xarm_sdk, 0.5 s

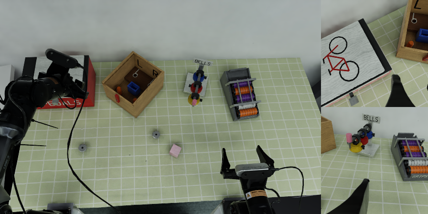R 173 -297 176, 95 0 -30, 2 -100 8, 100. L 386 209 256, 58 -19 -79, -44 -89 -10, 35. Camera -1 -7 909, 41 -6 -91, -5 -100 4
right.set_servo_cartesian([172.9, -296.7, 176.2, 165.2, -72.1, 15.5])
right.set_gripper_position(850)
left.set_servo_cartesian([386.1, 208.9, 256.4, -172.8, -36.8, -30.3])
left.set_gripper_position(295)

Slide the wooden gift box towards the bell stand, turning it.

left.set_servo_cartesian([446.1, 167.9, 208.1, -176.6, -29.2, -36.1])
left.set_gripper_position(285)
